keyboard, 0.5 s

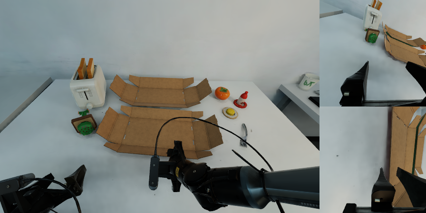R 45 465 223, -21 77 60, 6 -61 79, 38. L -261 409 150, 2 44 90, 95 -29 12, 100. Camera 512, 1 68 73, 100 -2 0

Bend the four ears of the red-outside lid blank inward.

R> f19 w15 x8
